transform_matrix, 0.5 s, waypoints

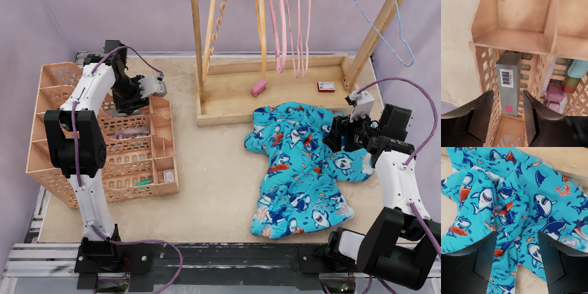R 318 -321 146, 72 36 -59, 37 -92 -11, 60. L 459 298 97, 24 -19 -95, -96 -21 -20, 42. Camera -159 9 961, 47 0 -88, 0 -100 0
right matrix: 0.586 0.370 0.721 0.318 0.141 -0.923 0.359 -0.321 0.798 -0.109 -0.592 0.146; gripper: 0.060
left matrix: 0.159 -0.958 0.239 0.459 -0.959 -0.208 -0.194 0.298 0.235 -0.198 -0.952 0.097; gripper: 0.042

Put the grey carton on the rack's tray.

right matrix: 0.588 0.369 0.720 0.318 0.141 -0.923 0.359 -0.321 0.797 -0.109 -0.594 0.146
left matrix: 0.157 -0.961 0.226 0.455 -0.967 -0.197 -0.164 0.308 0.202 -0.192 -0.960 0.089
